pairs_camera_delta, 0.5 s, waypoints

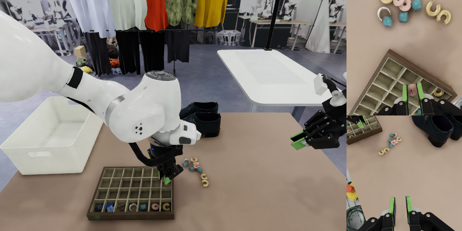R 345 72 543, -53 55 65, 38 -53 76, 22. L -26 196 623, 0 83 56, 69 41 -60, 20. Camera 577, 0 -82 -57

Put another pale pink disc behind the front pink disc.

R: position x=+0 y=+0 z=+0 rotation rx=-0.1 ry=+0.1 rz=+0.1 grip=-1 | L: position x=-30 y=+34 z=-17 rotation rx=+0.3 ry=-3.2 rz=-2.7 grip=-20
